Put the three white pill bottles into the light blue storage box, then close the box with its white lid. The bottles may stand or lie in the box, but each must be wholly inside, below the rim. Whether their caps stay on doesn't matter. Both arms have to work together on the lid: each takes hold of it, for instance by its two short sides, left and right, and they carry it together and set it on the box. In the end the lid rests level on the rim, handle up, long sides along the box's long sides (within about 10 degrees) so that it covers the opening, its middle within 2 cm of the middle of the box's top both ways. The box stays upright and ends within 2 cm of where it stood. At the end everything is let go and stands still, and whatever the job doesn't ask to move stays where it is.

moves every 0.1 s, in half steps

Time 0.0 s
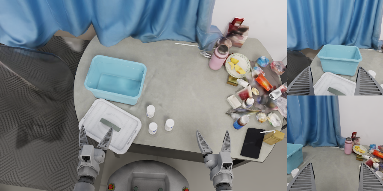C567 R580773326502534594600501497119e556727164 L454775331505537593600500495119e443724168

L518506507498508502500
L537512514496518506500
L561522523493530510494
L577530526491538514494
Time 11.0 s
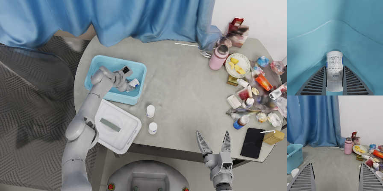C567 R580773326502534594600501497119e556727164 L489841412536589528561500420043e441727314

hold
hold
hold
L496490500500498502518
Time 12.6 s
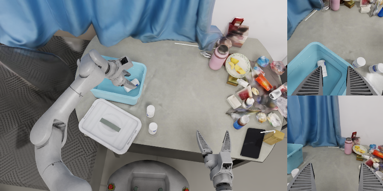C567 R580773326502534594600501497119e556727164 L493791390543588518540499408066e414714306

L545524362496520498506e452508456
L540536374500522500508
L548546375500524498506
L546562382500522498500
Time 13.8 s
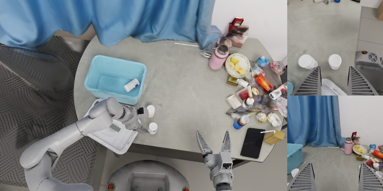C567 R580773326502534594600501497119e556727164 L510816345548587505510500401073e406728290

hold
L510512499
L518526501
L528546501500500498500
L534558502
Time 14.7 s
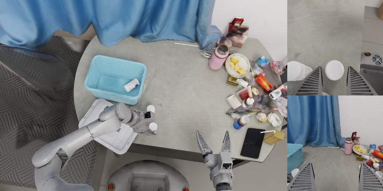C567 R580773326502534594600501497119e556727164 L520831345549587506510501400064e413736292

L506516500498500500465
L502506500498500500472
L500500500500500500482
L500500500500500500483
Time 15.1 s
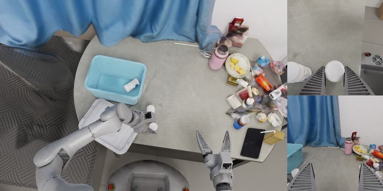C567 R580773326502534594600501497119e556727164 L520832345549587505510500400050e413737292

L500500500500500500483
L498500500500500500483
L496476496
L494452490498498498490
L490414499499492490490
L482392507501488482490
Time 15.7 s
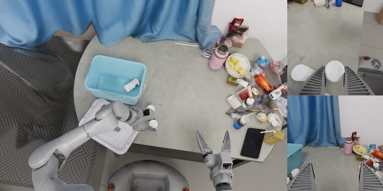C567 R580773326502534594600501497119e556727164 L519818346554584508513501401050e409734289

L477390517503482476490
L475394523505480474490
L472398533503476474490
L468400542501474474490
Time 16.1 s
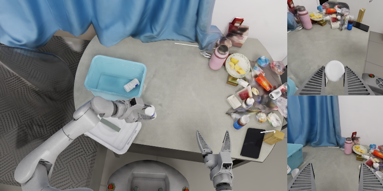C567 R580773326502534594600501497119e556727164 L514793356567571522530501405050e400732278

L453420570503472480490
L441440593505470488490e501518478
L431462608502468496490e510514507
L429480610496468500490
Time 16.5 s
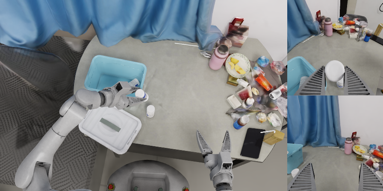C567 R580773326502534594600501497119e556727164 L502781375566565538549501413050e400733275

L426484620496468504490
L426486622496468506490
L426486620496470506490
L426484620496470506490
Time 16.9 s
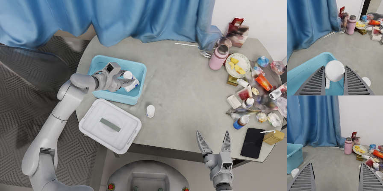C567 R580773326502534594600501497119e556727164 L486780399553569549567501426050e404731286

L428498618494470508490
L434510615492472508490
L456554586487480513490e544458572
L475590561481488517490
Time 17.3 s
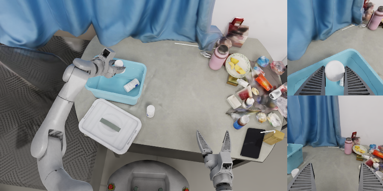C567 R580773326502534594600501497119e556727164 L475792417538579549578502438050e413725299

L489608529481494515490
L497612510483498513490
L504620492486500507490
L503608490492500500490
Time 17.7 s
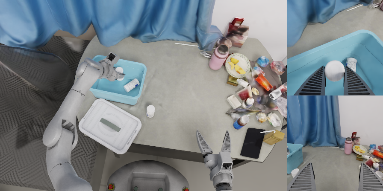C567 R580773326502534594600501497119e556727164 L473815419530586541579501439050e422724308

L501596490
L500580496
L500554500
L502536498
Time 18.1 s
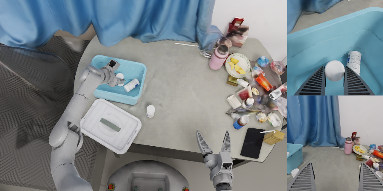C567 R580773326502534594600501497119e556727164 L473829418531587540579500439050e426727308

L502518500
L500508500
hold
hold
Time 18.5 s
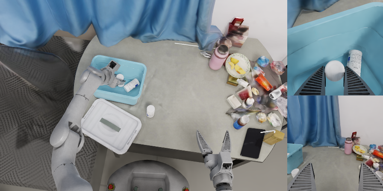C567 R580773326502534594600501497119e556727164 L473831418531587540579500439050e427728308

hold
L500490500500500500514
L500478500502500500512
L496450498500500500509
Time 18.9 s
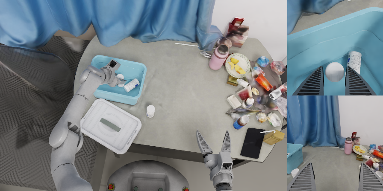C567 R580773326502534594600501497119e556727164 L473828418530586540579501438059e425727308

L490432493
L487398489502502494500
L485378481506506492500
L490378464506510492500
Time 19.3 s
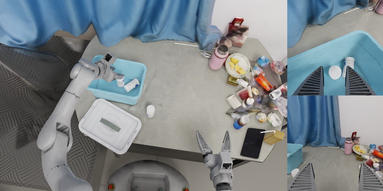C567 R580773326502534594600501497119e556727164 L472806416535584542577500436059e416723303

L501382450505512490500
L532416420507514490500
L557454395505514490500
L576500376504512492507
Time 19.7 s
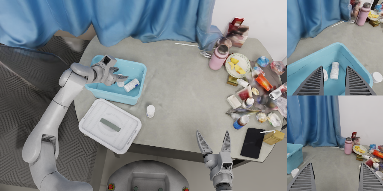C567 R580773326502534594600501497119e556727164 L479789404545578543571498429059e406723294

L582520378504510492507
L590530375503512490507
L592526379505512490505
L588526381506510492506e492550426
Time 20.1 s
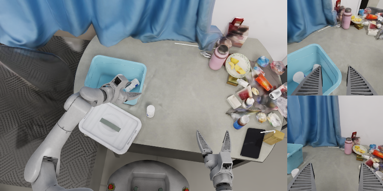C567 R580773326502534594600501497119e556727164 L497790380554571545565499424068e404738278

L584526384506510492500e490538428
L558544417504508502505
L545568438497508510500
L521586475491506518500
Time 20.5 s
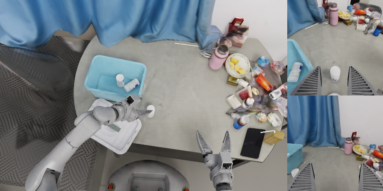C567 R580773326502534594600501497119e556727164 L509801364554573542560501420073e405743273

L500594504485506523500
L489576515487502519500e515474563
L490554508491502512500e508474546
L490524506496500506500
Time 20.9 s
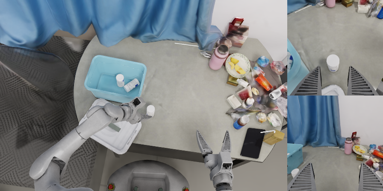C567 R580773326502534594600501497119e556727164 L509817364546582533558500418073e409741282

L494502508
L498498504
hold
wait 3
L506510506
